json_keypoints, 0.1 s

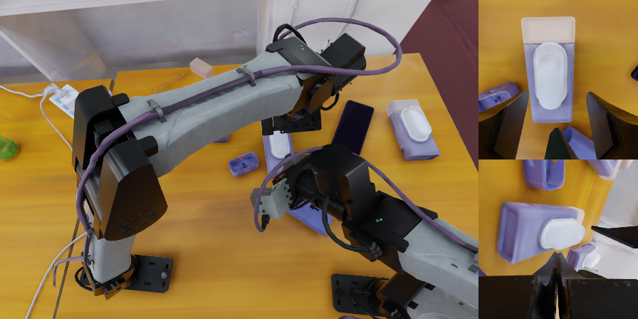R 263 -72 90, 55 57 -61, 53 32 78, 0. L 338 -63 106, 47 4 -88, 15 -99 3, 67. Camera 54 -1 569, 39 8 -92, 8 -100 -5
{"right": {"points": [196.7, -140.7, 162.5, 257.5, -75.3, 81.7, 268.2, -68.9, 97.4]}, "left": {"points": [280.9, -68.9, 212.1, 343.9, -106.5, 107.7, 331.2, -20.5, 105.2]}}

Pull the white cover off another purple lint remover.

{"right": {"points": [196.6, -141.4, 162.6, 258.4, -76.7, 81.9, 269.2, -70.6, 97.6]}, "left": {"points": [276.9, -71.8, 211.3, 341.9, -104.1, 106.2, 327.5, -17.5, 107.3]}}
